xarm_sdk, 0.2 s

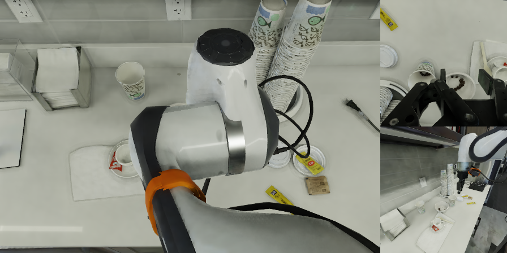R 467 171 260, 1 4 -100, -32 95 3, 55. Camera 204 157 893, 44 7 -89, 14 -99 -1
arm.set_servo_cartesian([466.6, 170.8, 259.6, 178.3, 1.3, -161.4])
arm.set_gripper_position(528)

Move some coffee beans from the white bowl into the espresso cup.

arm.set_servo_cartesian([491.2, 200.9, 232.3, 178.8, 1.5, -160.1])
arm.set_gripper_position(483)
